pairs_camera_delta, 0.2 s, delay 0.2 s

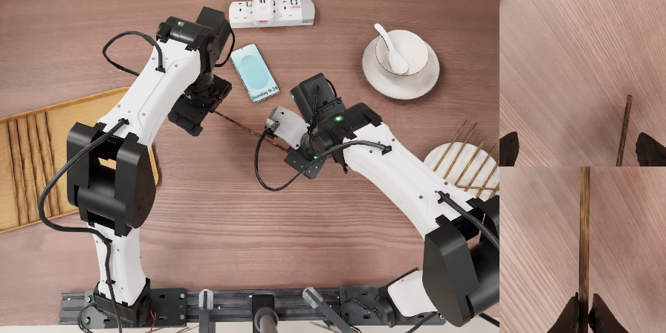R 95 -22 847, -22 14 96, 54 -81 24, 5. L -96 -101 859, -3 35 94, 52 -79 32, 78. Camera 889, -1 -30 -95

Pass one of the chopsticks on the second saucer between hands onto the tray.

R: position x=-17 y=-6 z=-12 rotation rx=+0.6 ry=-3.8 rz=-1.8 grip=-5 | L: position x=+29 y=-2 z=+3 rotation rx=+1.7 ry=+1.7 rz=-3.1 grip=-20
